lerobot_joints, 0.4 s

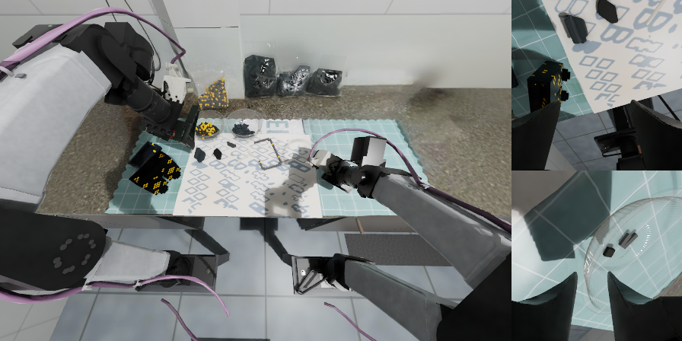R joints -9 80 39 -19 1 -68, 295 -314 47, 48 -10 -87, 73 -50 46, 36. L joints 1 98 99 -74 8 20, 343 227 205, 30 -12 -95, -34 -94 1, 86. Camera 67 -2 561, 45 1 -89, 1 -100 -1
{"right_j1.pos": -9.4, "right_j2.pos": 80.0, "right_j3.pos": 38.7, "right_j4.pos": -19.3, "right_j5.pos": 1.2, "right_j6.pos": -67.9, "right_grip.pos": 41, "left_j1.pos": 1.3, "left_j2.pos": 98.4, "left_j3.pos": 99.4, "left_j4.pos": -73.9, "left_j5.pos": 7.5, "left_j6.pos": 20.2, "left_grip.pos": 98}

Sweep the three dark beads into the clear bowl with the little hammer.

{"right_j1.pos": -9.4, "right_j2.pos": 77.8, "right_j3.pos": 40.0, "right_j4.pos": -22.9, "right_j5.pos": 1.2, "right_j6.pos": -67.9, "right_grip.pos": 59, "left_j1.pos": 1.3, "left_j2.pos": 98.4, "left_j3.pos": 99.4, "left_j4.pos": -73.9, "left_j5.pos": 7.5, "left_j6.pos": 20.2, "left_grip.pos": 100}
